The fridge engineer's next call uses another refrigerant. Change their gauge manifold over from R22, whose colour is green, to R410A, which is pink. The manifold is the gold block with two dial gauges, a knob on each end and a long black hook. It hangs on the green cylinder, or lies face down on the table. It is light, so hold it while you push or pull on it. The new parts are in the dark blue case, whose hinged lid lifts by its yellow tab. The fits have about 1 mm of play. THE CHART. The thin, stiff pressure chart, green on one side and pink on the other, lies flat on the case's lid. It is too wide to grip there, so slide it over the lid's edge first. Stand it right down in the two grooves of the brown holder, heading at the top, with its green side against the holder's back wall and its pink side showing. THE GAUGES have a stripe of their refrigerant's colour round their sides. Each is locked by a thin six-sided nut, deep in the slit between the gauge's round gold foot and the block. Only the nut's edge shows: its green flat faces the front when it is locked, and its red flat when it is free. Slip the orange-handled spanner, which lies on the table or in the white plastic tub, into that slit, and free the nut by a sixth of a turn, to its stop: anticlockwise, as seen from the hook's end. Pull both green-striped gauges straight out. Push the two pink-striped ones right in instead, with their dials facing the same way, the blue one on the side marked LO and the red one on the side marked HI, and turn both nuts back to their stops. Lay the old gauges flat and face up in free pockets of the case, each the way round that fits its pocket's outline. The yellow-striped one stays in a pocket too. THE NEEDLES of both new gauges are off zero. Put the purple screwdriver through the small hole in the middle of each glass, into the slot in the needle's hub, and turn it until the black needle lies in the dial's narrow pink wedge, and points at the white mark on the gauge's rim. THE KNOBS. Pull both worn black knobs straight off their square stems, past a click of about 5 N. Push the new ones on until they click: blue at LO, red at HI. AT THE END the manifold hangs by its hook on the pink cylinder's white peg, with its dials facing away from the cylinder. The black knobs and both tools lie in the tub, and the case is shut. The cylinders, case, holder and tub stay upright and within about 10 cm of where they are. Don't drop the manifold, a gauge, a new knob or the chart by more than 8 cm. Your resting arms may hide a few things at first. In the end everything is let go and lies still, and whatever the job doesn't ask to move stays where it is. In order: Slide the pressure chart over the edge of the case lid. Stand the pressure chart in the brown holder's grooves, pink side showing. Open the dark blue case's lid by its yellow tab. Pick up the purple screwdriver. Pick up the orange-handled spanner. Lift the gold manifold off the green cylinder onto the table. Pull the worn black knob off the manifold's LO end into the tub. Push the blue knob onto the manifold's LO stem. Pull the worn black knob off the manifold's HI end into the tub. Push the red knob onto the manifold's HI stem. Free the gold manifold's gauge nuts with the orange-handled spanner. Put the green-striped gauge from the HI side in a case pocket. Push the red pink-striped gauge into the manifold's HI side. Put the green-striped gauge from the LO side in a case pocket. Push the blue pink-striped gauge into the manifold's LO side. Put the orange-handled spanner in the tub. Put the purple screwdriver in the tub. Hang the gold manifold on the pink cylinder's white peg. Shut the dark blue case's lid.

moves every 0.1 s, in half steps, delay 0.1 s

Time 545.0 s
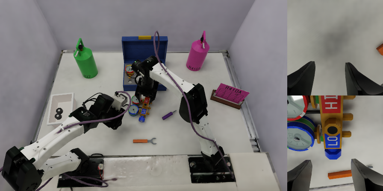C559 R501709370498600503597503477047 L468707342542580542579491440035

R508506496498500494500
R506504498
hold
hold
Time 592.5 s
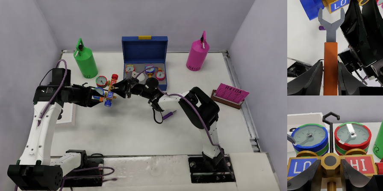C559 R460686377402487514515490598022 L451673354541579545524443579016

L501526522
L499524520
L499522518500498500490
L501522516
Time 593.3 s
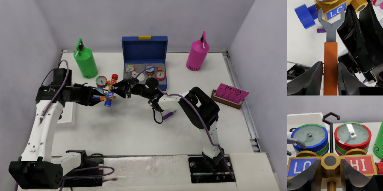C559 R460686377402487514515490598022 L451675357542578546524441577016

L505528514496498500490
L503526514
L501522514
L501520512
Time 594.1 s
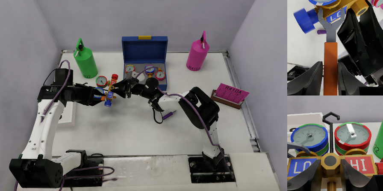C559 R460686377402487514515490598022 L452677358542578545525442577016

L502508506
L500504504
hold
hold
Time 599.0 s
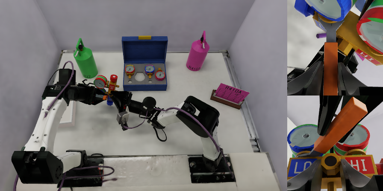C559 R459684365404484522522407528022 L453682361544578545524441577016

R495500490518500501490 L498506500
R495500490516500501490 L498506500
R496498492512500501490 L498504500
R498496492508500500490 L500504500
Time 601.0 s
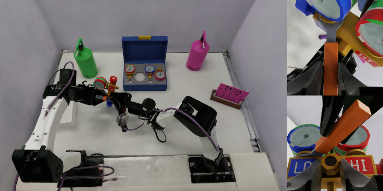C559 R459686364404484521522406528022 L452683361542580543524444580016

R505486512484498503490 L506484492506500502490
R505486512484498503490 L502480492504504496490
R505486512484498503490 L501476490502508492490
R505486514484500503490 L500474492504506492490
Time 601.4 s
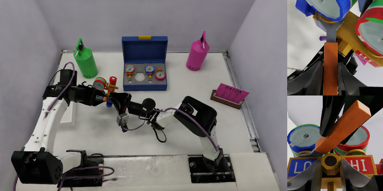C559 R459686364403484520521407529022 L452683360541580543524445580016

R505486514488500503490 L500472494504506494490
R507488518490504503490 L504470494508504498490
R505490516494504504490 L506468494510504501490
R503494514498506502490 L506472494508504500490
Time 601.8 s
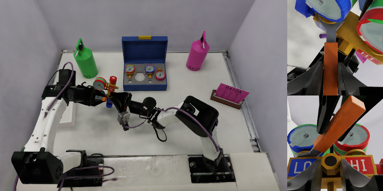C559 R459686364403484518522409535022 L452683360542580542523445580016

R501496512 L506472492508504500490
R501498510 L504474494508502498490
R501498510 L506476494506504498490
R502500508 L506476492506504498490
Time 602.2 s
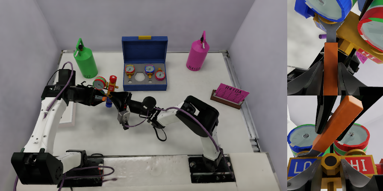C559 R459685364403484518522409536022 L452682360542580543523445580016

R502500508 L506476492506504498490
R502502506 L506478492506504498490
R504506504 L504484492
R502510502 L504490494
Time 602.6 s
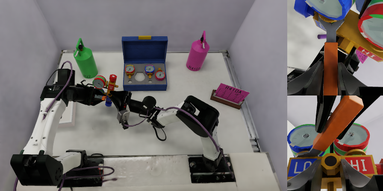C559 R459684365403483519523409535022 L452680360541579545524443579016

R502510502 L504496496
R502510500 L504498498
R502510500 L504500498
R500510498 L504500498
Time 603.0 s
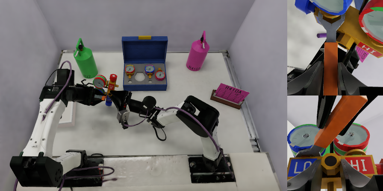C559 R459683365404482520524409534022 L452679359541579546524442578016

R500510500 L504500498
R500510500
R500510500
R500510498 L503494490496500500490
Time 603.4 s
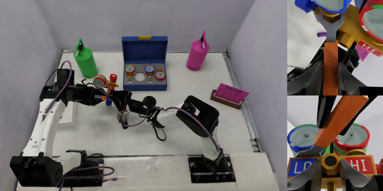C559 R459683365404482520524409534022 L452679359542578546524442578016

R500510498 L503490482
R500510498 L503482474
R500510500 L502478470
R500510500 L504470470
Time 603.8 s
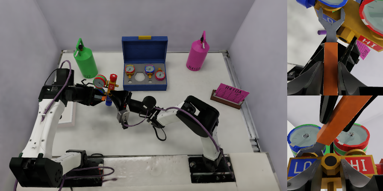C559 R459683365404482520524409534022 L452677358542579545525442578016

R500508498 L503466472500498498490
R500508498 L503478482
R500508498 L501492488
R502508500 L500500494
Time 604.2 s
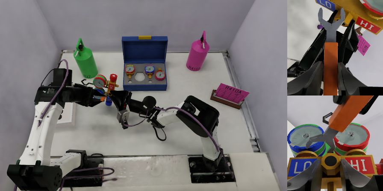C559 R459683365404482520524409534022 L453673354543578546526441577016

R500508498
R500508498
R500506498
R500506500
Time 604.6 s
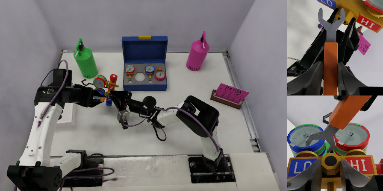C559 R459684365404483520523409534022 L453673354543578546526441577016

R500504500
hold
hold
R500504502474490501490 L502488498496498502490
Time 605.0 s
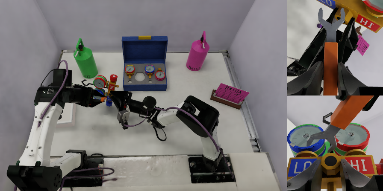C559 R459684365404483520523409534022 L453673354543578545524442578016

R500506506448484503490 L504478498494498504490
R499500510432478506490 L506464502496498504490
R501488514425478508490 L503466512496496504490
R499466514425480512490 L501474518496496506490
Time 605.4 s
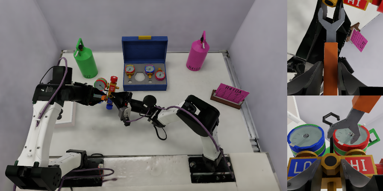C559 R460688365403487519521418553022 L455667353544578545524441577016

R497446514427480516490 L501478522496496506490
R495428510429480520490 L498482530496496506490
R496422508431480522490 L498486534496496506490
R497426510429480520490 L498492540496496504490
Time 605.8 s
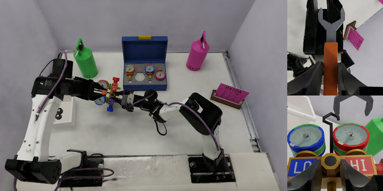C559 R461689369402491518520443580022 L456662356544578545524442578016

R497432510429480518490 L498496544
R499434512429480516490 L497500548
R499434512433482514490 L497500552500498504490
R498438508455486514490 L496512546
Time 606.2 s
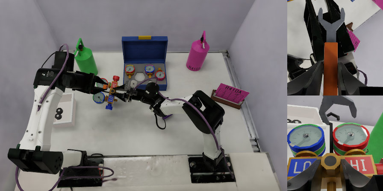C559 R461685372402489516518474595022 L457661362543579544524443579016

R498444504475492511490 L492524538500498504490
R496452498490494507490 L491520528
R496456498496496506490 L491516524
R494456498498496506490 L493514520
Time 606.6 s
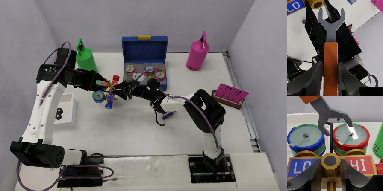C559 R462683373402489515516487598022 L457662365543580543524444580016

R494456500498496506490 L493514520
R496454500498498506490 L493514518
R496454500500498506490 L493514516
R496458500 L493510512
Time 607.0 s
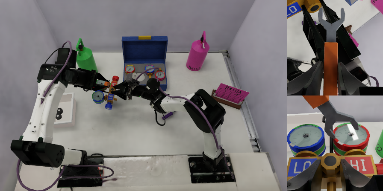C559 R461683372402489513515489598022 L457663367543580543524444580016

R498464500 L494504508
R500476498 L494500504
R500492498 L496500500
R500504500
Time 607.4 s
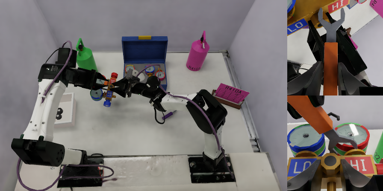C559 R461677373402486513515488598022 L456664368542580544524444579016

R500508500
R500508502
R500506500
R500506500
